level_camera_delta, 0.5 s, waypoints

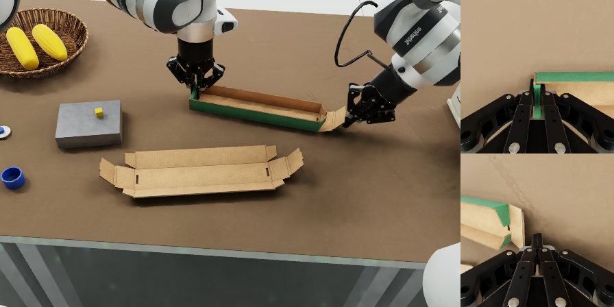R 290 695 720, -48 87 8, 86 48 -16, 2. L -50 705 813, -1 100 1, 97 1 -22, 9. Camera 721, 3 75 66, 100 -4 0

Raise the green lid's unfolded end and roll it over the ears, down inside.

R474485516500502498522 L500500500500500500491
